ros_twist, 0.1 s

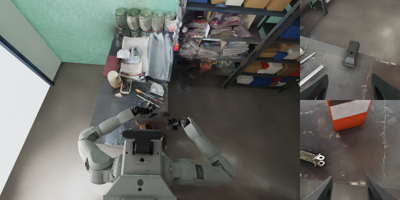R 362 -196 92, -4 64 -76, 100 5 0, 45. L 489 -81 143, 22 -81 -55, -96 -27 1, 59. Camera 21 -27 1373, 43 0 -90, 3 -100 1

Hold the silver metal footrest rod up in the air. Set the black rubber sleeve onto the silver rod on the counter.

right_twist: {linear: {x: -0.024, y: 0.027, z: -0.001}, angular: {x: -0.17, y: -0.04, z: 0.62}}
right_gripper: {position: 0.045}
left_twist: {linear: {x: 0.046, y: -0.092, z: -0.105}, angular: {x: 0.10, y: -0.02, z: -0.63}}
left_gripper: {position: 0.060}
